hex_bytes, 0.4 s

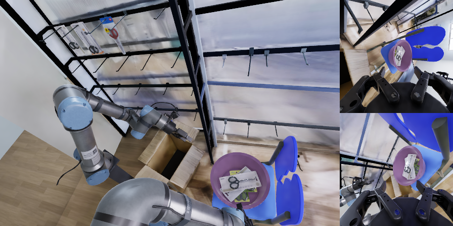R 65 908 139, -1 58 82, 33 77 -54, 87. L -148 914 517, 66 66 -36, 48 -74 -47, 87. Camera 1619, -22 76 62, 96 28 0

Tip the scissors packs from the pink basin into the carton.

778BF99F39B0858A0F00C78A6A2D4555E6E077C018
